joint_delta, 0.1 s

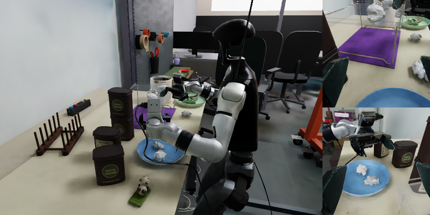R joints -24 -33 2 -14 36 24 61, 263 -23 175, 16 99 0, 99 -16 3, 85. L joints -17 43 8 -8 -34 18 -68, 286 109 140, 33 -93 -16, -94 -33 -1, 85. Camera -10 859 506, 31 -87 -38, -94 -34 0

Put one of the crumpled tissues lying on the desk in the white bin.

R501426480447527552539500
